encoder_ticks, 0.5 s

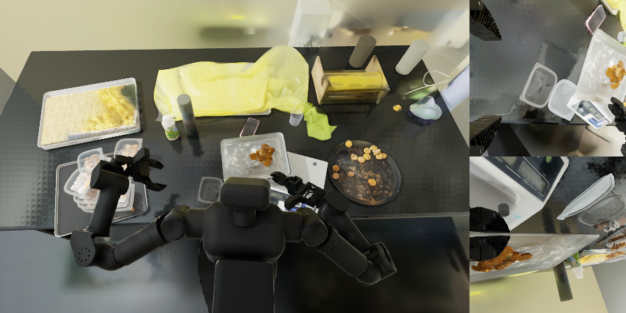R joints 49 -52 -20 -136 32 -20 20, 320 -157 153, 59 70 -41, 45 13 88, 3. L joints 54 58 63 -128 30 33 -85, 265 363 212, 10 -66 -74, -94 -32 16, 105. Camera -190 31 1327, 46 1 -89, 3 -100 1
2603,1462,1825,498,2416,1818,2276,3,2659,2710,2766,594,2386,2423,1078,105

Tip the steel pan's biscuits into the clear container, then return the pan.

2227,1431,2189,553,2506,1861,2343,0,2659,2710,2766,594,2386,2423,1078,105
